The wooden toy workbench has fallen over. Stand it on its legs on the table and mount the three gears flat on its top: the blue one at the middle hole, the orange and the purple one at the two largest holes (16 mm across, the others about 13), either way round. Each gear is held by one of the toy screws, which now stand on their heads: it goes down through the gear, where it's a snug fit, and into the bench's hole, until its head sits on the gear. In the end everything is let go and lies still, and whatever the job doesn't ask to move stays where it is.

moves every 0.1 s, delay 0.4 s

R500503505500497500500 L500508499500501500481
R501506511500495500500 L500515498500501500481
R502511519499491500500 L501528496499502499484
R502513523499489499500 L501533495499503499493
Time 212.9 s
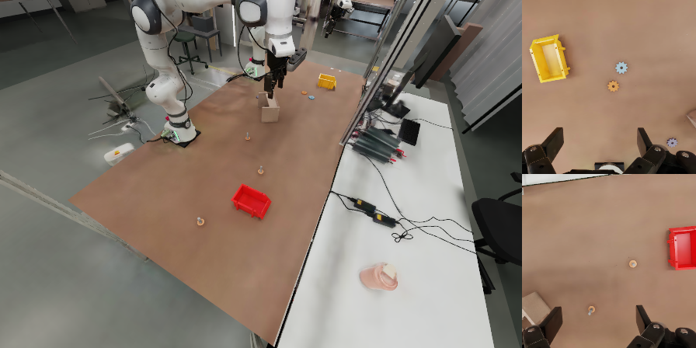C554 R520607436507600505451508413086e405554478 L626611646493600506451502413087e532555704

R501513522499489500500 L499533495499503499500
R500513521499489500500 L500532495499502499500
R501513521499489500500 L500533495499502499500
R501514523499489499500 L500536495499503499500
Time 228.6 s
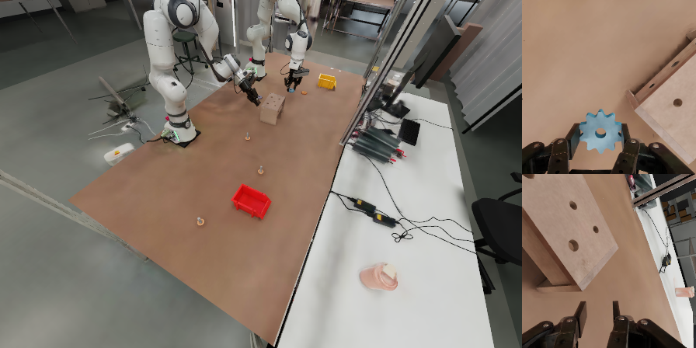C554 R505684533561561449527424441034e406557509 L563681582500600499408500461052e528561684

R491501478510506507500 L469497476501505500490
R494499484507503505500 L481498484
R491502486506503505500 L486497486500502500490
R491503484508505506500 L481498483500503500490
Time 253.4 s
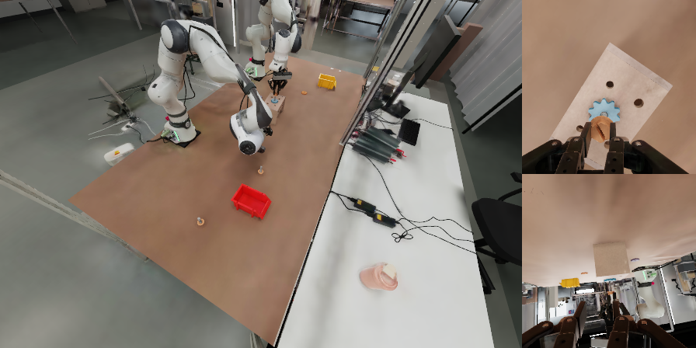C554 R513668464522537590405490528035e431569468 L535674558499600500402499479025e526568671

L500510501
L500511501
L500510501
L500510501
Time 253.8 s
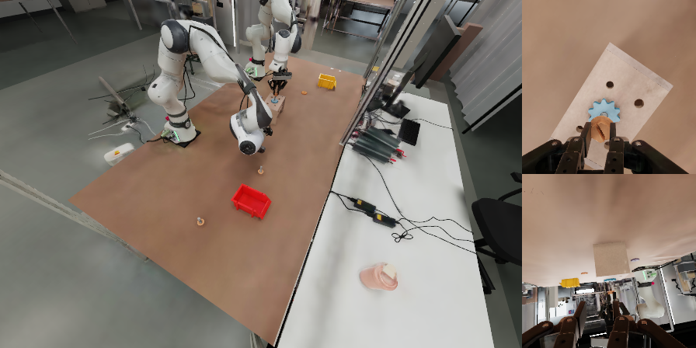C554 R513668464522537590405490528035e431569468 L535675558499600500402499479025e526569671

L500509501
L500509501
L500509502
L500508502
L500508501
L500508501
L500507501
L500507501
L500507501
L500508501
L500510501
L500511501
L500511501
L500512502
L500512502
L500513502
L500513502
L500514502
L500514502
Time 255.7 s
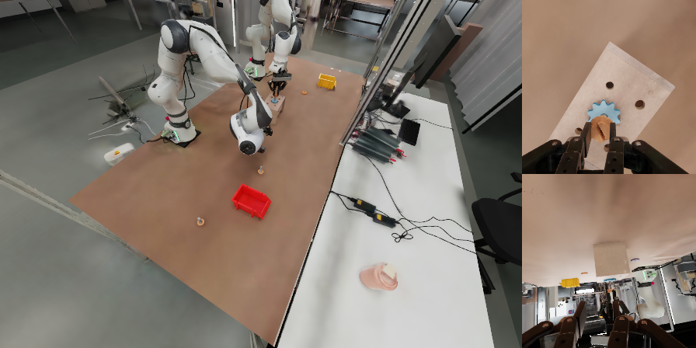C554 R513668464522537590405490528035e431569468 L535676558499600500402499479025e526569670

L500515502
L500515502
L500515502
L500516502
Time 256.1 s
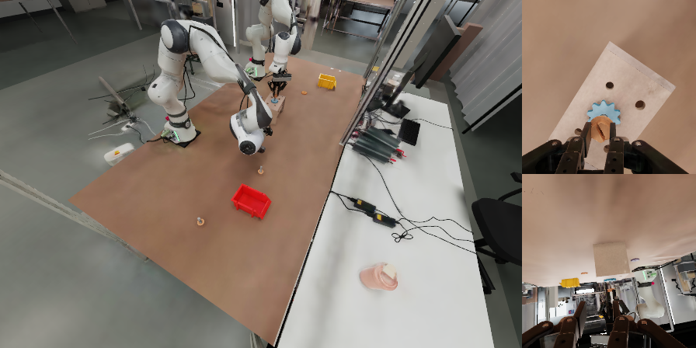C554 R513668464522537590405490528035e431569468 L535677558499600500402499479025e526569670

L500516502
L500516502
L500516502
L500517502
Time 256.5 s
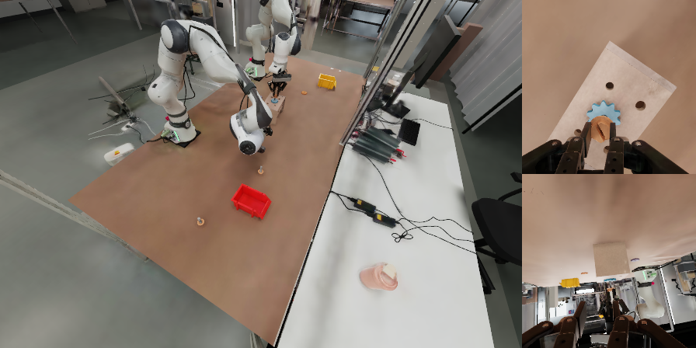C554 R513668464522537590405490528035e431569468 L535677558499600500402499479025e527569670

L500517502
L500517502
L500517502
L500518502
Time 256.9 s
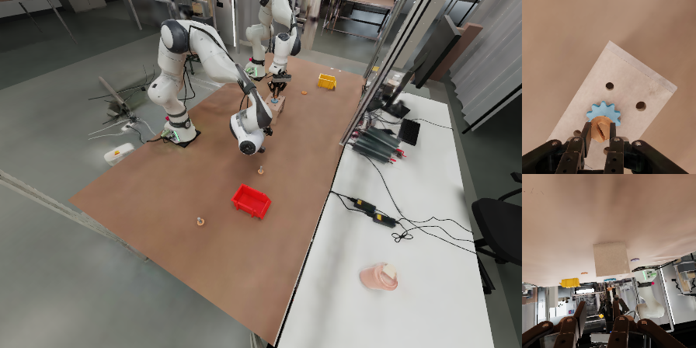C554 R513668464522537590405490528035e431569468 L535678558499600500402499479025e527569670

L500518502
L500518502
L500518502
L500518502
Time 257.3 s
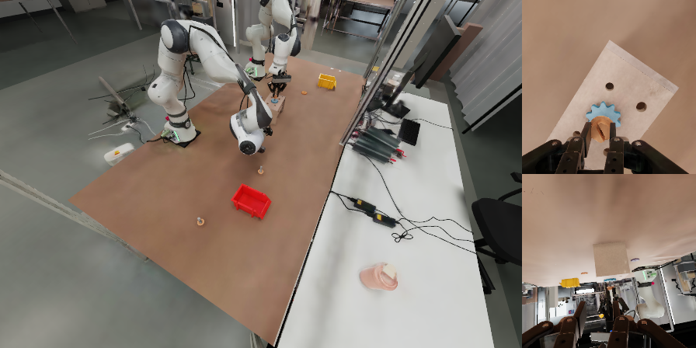C554 R513668464522537590405490528035e431569468 L535679558499600500402499479025e527570670

L500518502
L500519502
L500519502
L500519502
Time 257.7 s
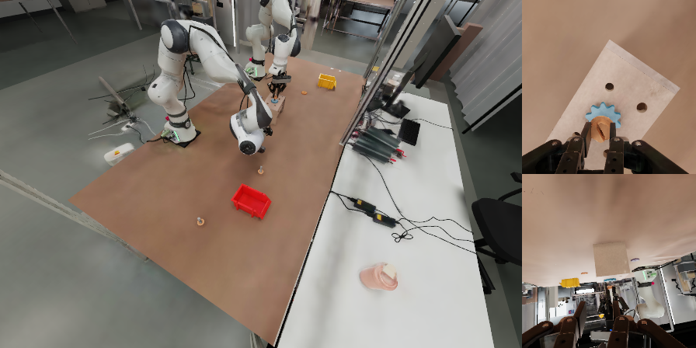C554 R513668464522537590405490528035e431569468 L534680558499600500402499479025e527570670

L500519502
L500519502
L500519502
L500519502
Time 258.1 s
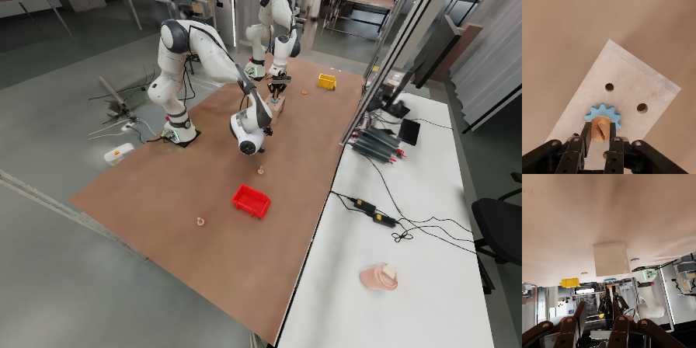C554 R513668464522537590405490528035e431569468 L534681558499600500402499479025e527570669

L500519502
L500519502
L500520502
L500520502
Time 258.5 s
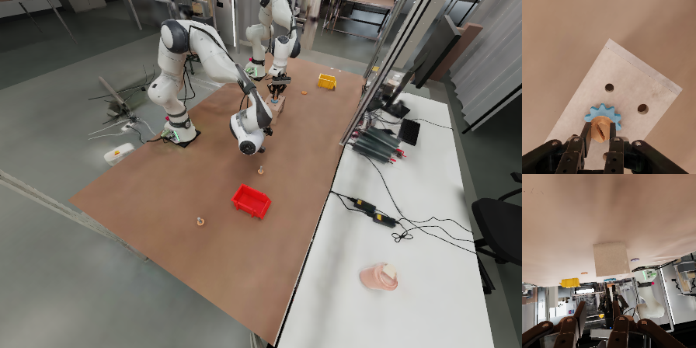C554 R513668464522537590405490528035e431569468 L534681558499600500402499479025e527570669

L500520502
L500520502
L500520502
L500519502
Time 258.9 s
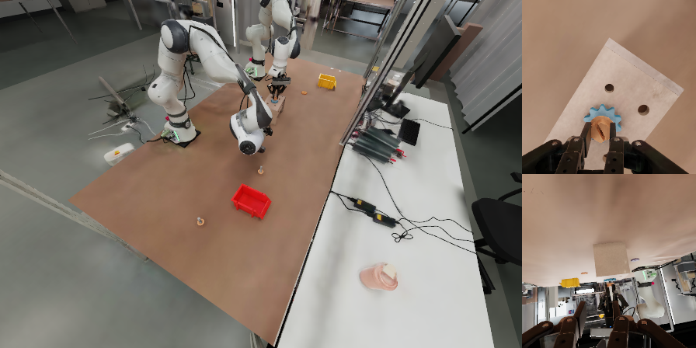C554 R513668464522537590405490528035e431569468 L534682558499600500402499479025e527571669

L500519502
L501519502
L501520502
L501521502
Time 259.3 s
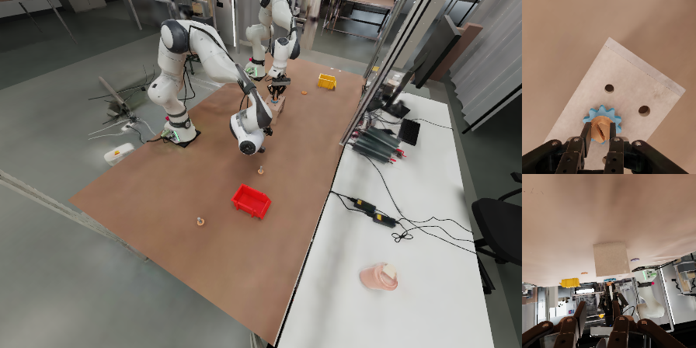C554 R513668464522537590405490528035e431569468 L534683558499600500402499479025e528571668

L501522502
L500523502
L501525502
L500500500
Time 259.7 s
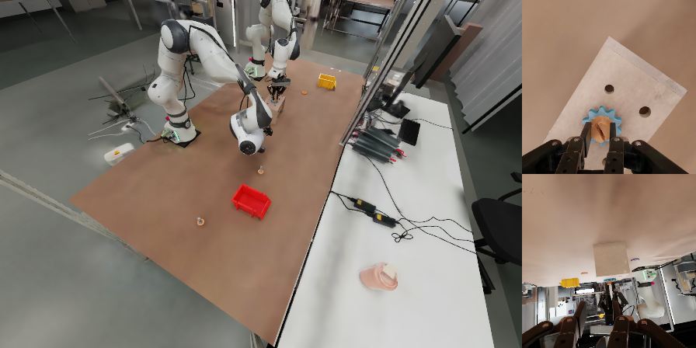C554 R513668464522537590405490528035e431569468 L534684558499600500402499479025e528571668

hold
hold
hold
hold
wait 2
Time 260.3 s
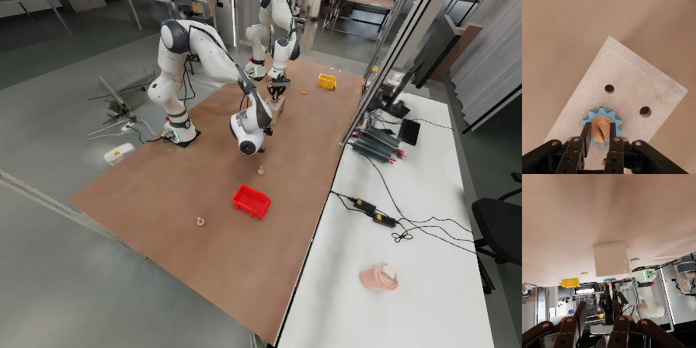C554 R513668464522537590405490528035e431569468 L534684558499600500402499478025e528571668

hold
hold
R500501498499498499500 L500501500499500500515
R500503495497497499500 L500502500499500500515
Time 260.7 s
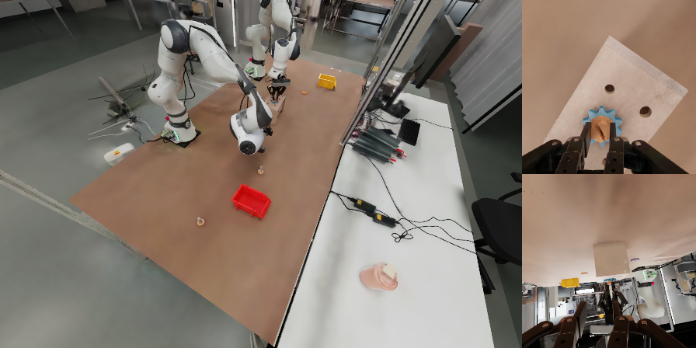C554 R513668464522537590405490528035e431569468 L534684558499600501402499478025e528571668

R500506490493492497500 L500498500499500500515
R499508486490489495500 L500492500500500500508
R500510483488487495500 L499482502
R500511483488487494500 L498477506500498500500
R500510483488487494500 L493481519500494500529
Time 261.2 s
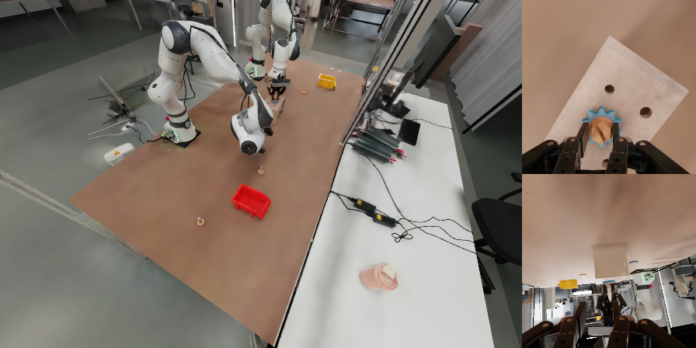C554 R512670463519540590403494523035e433570467 L534685558499600500402499478040e527571668

R500510484488487495500 L489488531500491500529
R500507489492492497500 L490495526500494499526
R500506491494494497500 L491500523499494499517
R498507490493493496500 L490506526500491500508
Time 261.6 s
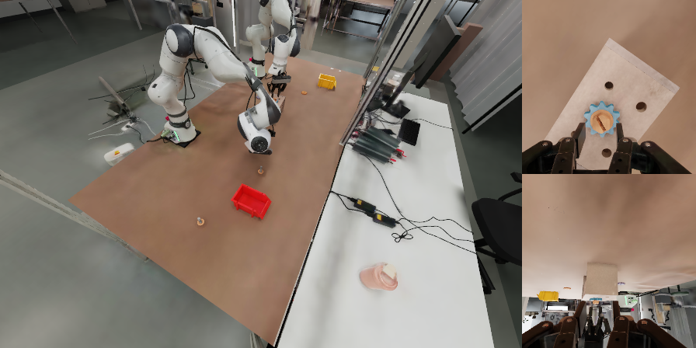C554 R512674456507554584400505504035e435573467 L534678560499600500403499474042e525568672

R499507487491491496500 L487509534499489500500
R501503494494494498500 L492503522499493499500
R500504493495495498500 L493506520499494499500
R499506489493493497500 L491513523500491500500
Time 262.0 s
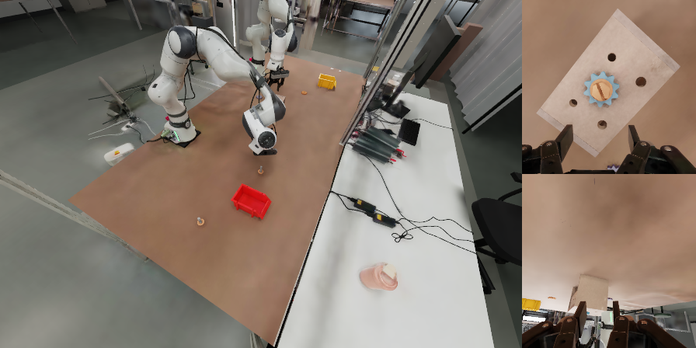C554 R512677451500563578401511491035e437574468 L529678571499600501407500463069e521561679

R500507487491491496500 L488518532499490500500
R501504493494494498500 L492509521499494500500
R500505493495495498500 L493509520499493499500
R500506489493493497500 L491513523500491500500
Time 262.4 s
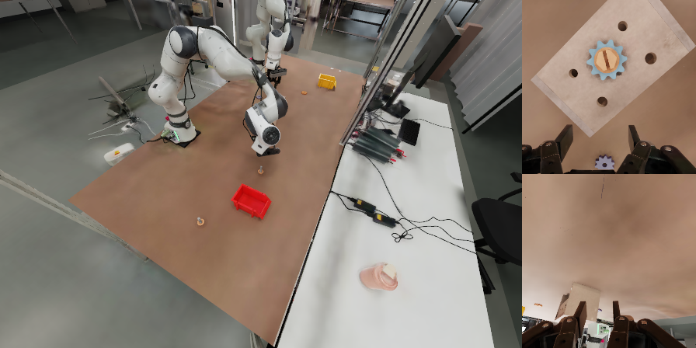C554 R512679448496570572403514480035e437574469 L525682581499600501412500452069e518558685

R500507487492491496500 L488519531499490499500
R501504493494494497500 L492511520499493499500
R500504492495495497500 L493510519499494499500
R499505489493493497500 L491513524500491500500
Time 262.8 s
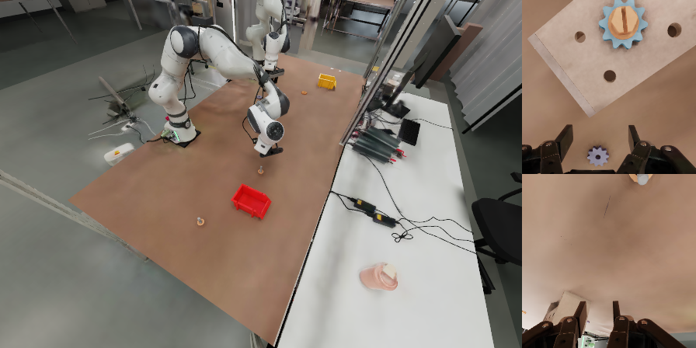C554 R512681444492576565406516469035e438574470 L522688591499600501418500442069e515555689

R499506489491492496500 L488518532499490500500
R500503494494494497500 L492511521499494499500
R498503493495495497500 L493510518499493499500
R499505489493493497500 L492513523500491499500
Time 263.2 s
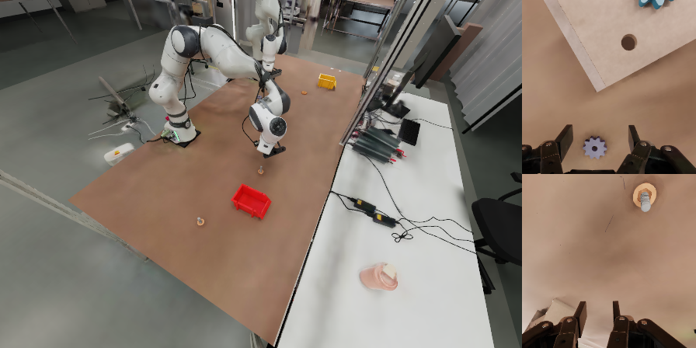C554 R512684440490582557411517459035e438574471 L518694601500600501426500432069e512554692

R500507488491491496500 L488519531499490499500
R500503495494494497500 L492511520499494499500
R499504490493493496500 L494512516499495500500
R498506483490489494500 L494518519500492500500
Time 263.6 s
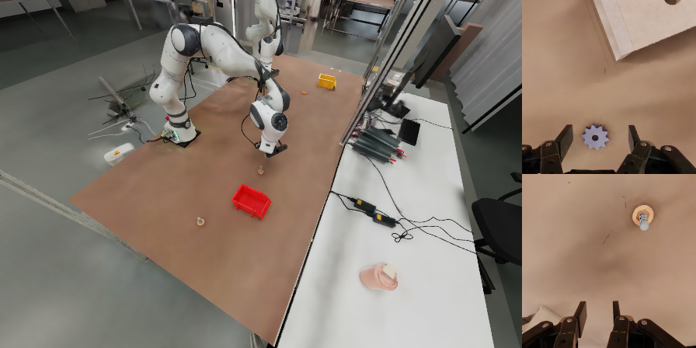C554 R512686436489587548416518448035e437573473 L514700610500600501435500424069e510553695

R499506490492493496500 L494517517500495500500
R500506493492492497500 L497510506
R500507484489489495500 L501504499499499499500
R500509481487487493500 L500505502
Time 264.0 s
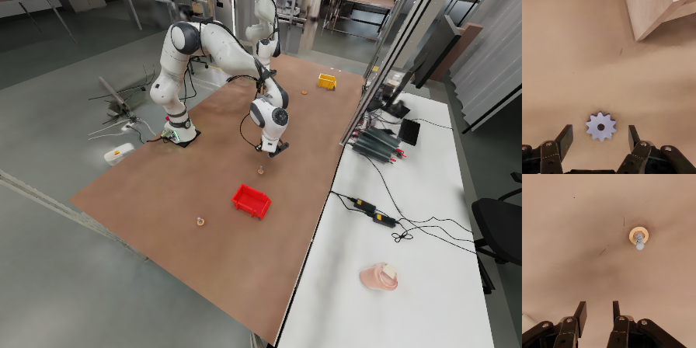C554 R512688431489593536425516436035e437572475 L511706619500600501444500417069e509552695

R498509484488487493500 L499503501
R499508483488487494500
R500507485489489494500
R500505491493493496500
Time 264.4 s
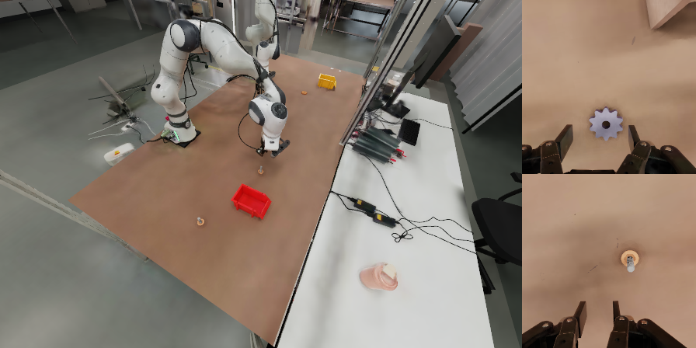C554 R512692426491597521437511423035e435570477 L510710621500600500445500417069e510553694

R499505494495495497500
R500505494496496498500
R500506496496497498500
R500506496497497498500
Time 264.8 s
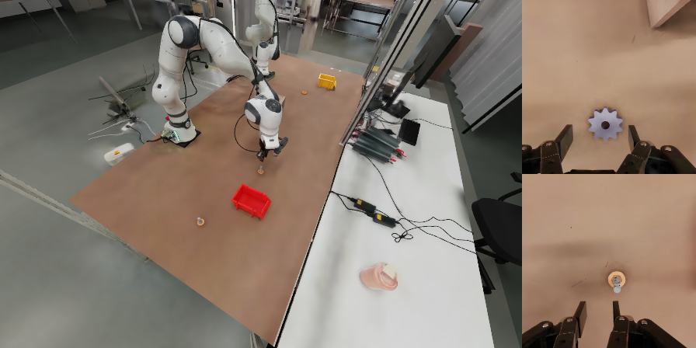C554 R512696420496600506450504413035e433568479 L510710621500600499445500417069e511553693

R501503497498498499500
R501504498499499499500
R502506499
R501505499
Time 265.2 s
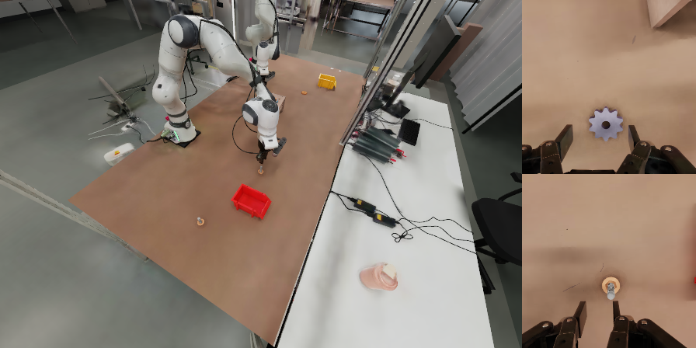C554 R512698418499600502455501411035e433568480 L510710621501600499445500417069e510553693

R501503499
R502499500
R502499500
hold
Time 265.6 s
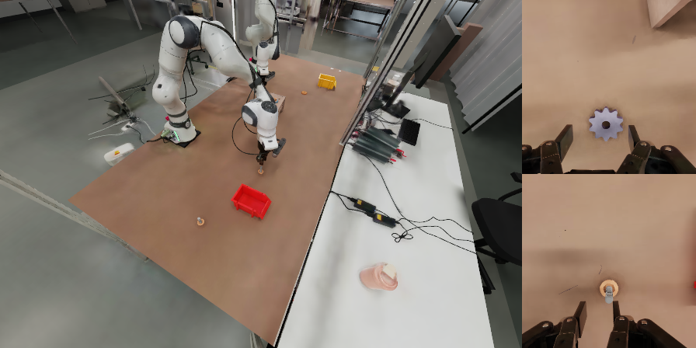C554 R512700418499600501456500410035e434569480 L510710621501600499445500417069e510553693

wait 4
R498504498 L498504500
R496509496499499500500 L495508501
R496516494 L493514500
R497519496 L495516499
R499515497 L497513498
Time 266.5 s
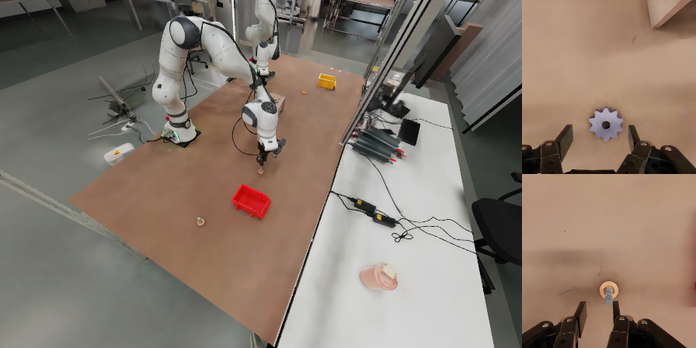C554 R512700418499600501456501410035e435570479 L510710621501600500445500417069e511554692

R500511498 L499510498
R501508499 L499508498
R501509500 L500508498
R501509499 L499508498
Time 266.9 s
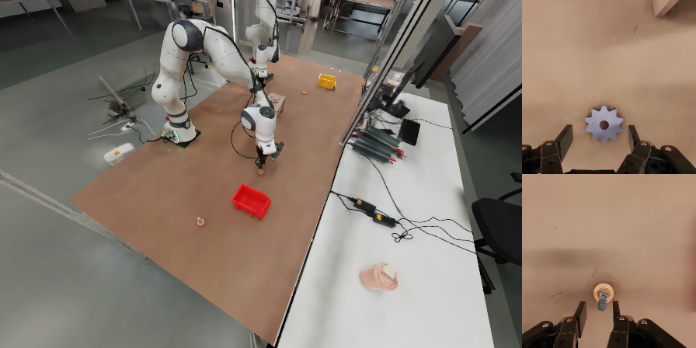C554 R511707416499600500456500410035e437571479 L508715622501600500445500417069e513555688

R501506499 L499505498
R500506499 L499505499
R500507499 L500506499
R500507500 L500506499
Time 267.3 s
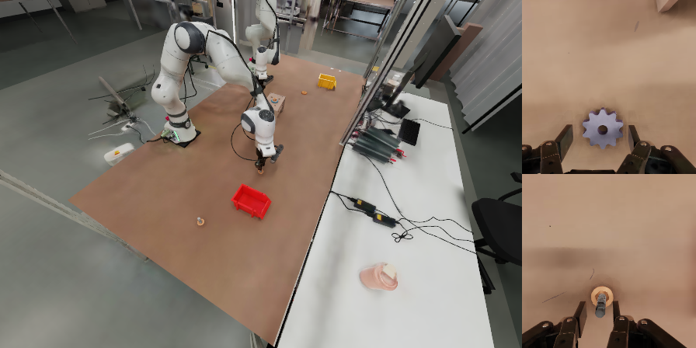C554 R511710416499600500456500410035e438573478 L508718622501600500445500417069e514557685

R501504499500500500465 L499504498500500501460
R501501500500500500465 L500501498500500501460
R501500499500500500468 L500501499500500500460
R500501500500500500478 L499501499501500500460
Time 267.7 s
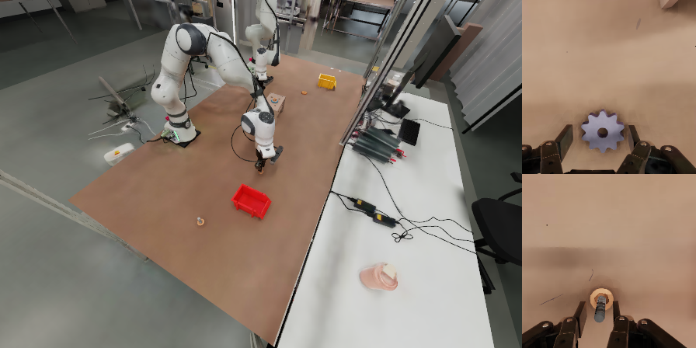C554 R510712416499600500456500410035e439574478 L508720622501600500445500417069e515558683

R500501500500500500488 L499501499501500500460
R500501500500500500490 L499501499500500501460
R500501500500500500490 L499501499500500501460
R500501500500500500490
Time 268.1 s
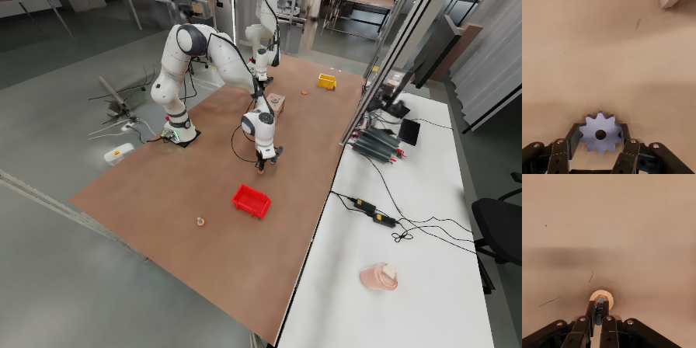C554 R511712416500600500456500410009e440574478 L508720621501600500445500417052e515558682

hold
hold
hold
R500497500 L500497500
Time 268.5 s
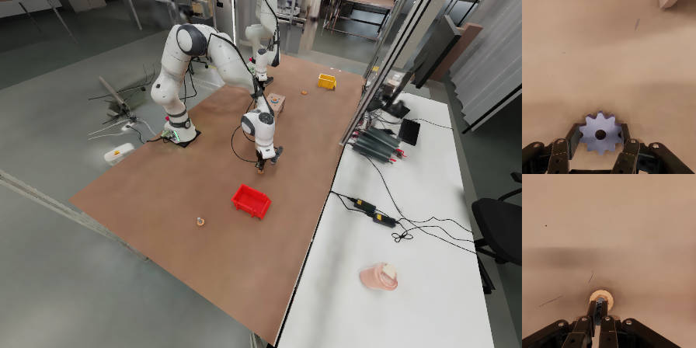C554 R511712416500600500456500410009e439574478 L508720621501600500445500416052e515558682

R500493500 L500493500
R499483501 L501483497
R499474503502500500490 L502475493500499499490
R497473509506501500490 L504473484500497499490
R496478512508502500490 L505476476500495500490
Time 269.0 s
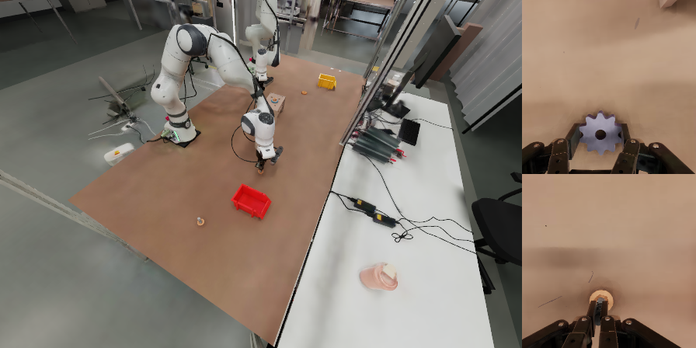C554 R511712416500600500456500410009e438573478 L507720621500600500445500416052e515558684

R498484511508501499490 L505482475500495501490
R500485514509501498490 L505483475501495500490
R499486517511502498490 L505483473500495500490
R498485518513501498490 L506481468500494500490
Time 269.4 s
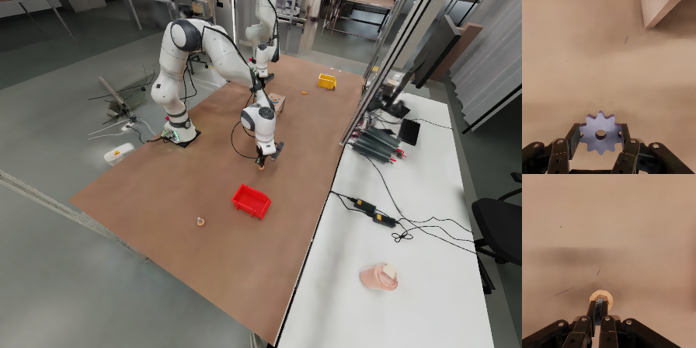C554 R510703419500600507455506411009e434570477 L509710615501600500449500414052e512555689

R499489512509501499490 L504487480501496500490
R499489512508501499490 L504488481501496500490
R499488516510501498490 L504485475500495500490
R499483519513501497490 L506481468500494499490
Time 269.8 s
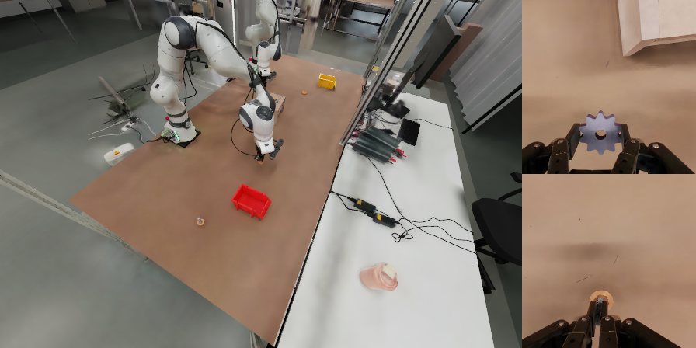C554 R510698426503598522454521414009e431567475 L511703603500600499456499410052e513555688

R497487510508501498490 L504487479501496499490
R498489512508501499490 L504488480501496499490
R499488518510501499490 L506485476500495500490
R498484518513502498490 L507480467500494500490
